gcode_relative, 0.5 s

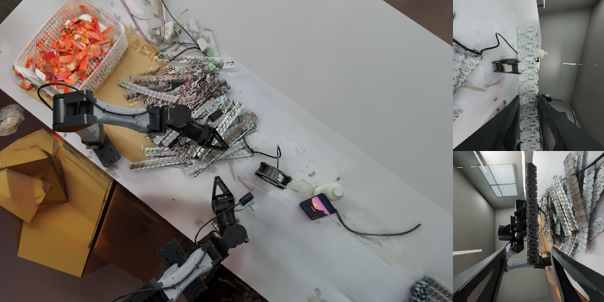R 274 -113 201, 37 93 -10, -10 -7 -99, 69. L 355 -22 178, 49 -84 -25, 13 -22 97, 30. Camera 251 -194 1323, 9 13 -99, 83 -56 0

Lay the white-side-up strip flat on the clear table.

T1 G91 G1 X5.3 Y31.5 Z-0.4 A0.3 B0.1 C0.3 S68.3
T2 G91 G1 X0.3 Y-3.4 Z3.2 A-3.4 B-0.4 C-0.1 S0.0
